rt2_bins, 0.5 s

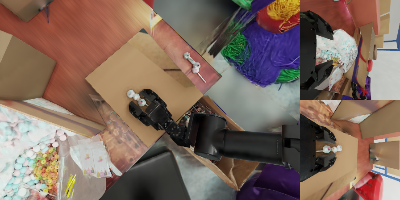R 471 -178 77, 69 33 -65, 44 -90 0, 43. L 268 442 269, 76 -33 -57, -39 -92 2, 82. Camera 433 -155 841, 2 -9 -100, -36 -93 8

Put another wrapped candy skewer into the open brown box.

0 128 128 128 128 128 128 159 128 128 128 128 128 128 0
